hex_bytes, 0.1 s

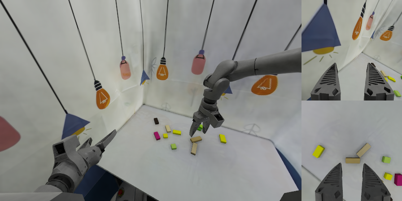R 290 526 433, 0 100 1, -96 0 -27, 84. L -235 417 328, 0 38 93, 95 -30 12, 119. Base. Camera 588, 0 55 84, 100 1 0

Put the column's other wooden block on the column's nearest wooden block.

8117EE81D80A80A7FD48880080080080080080001A800800800
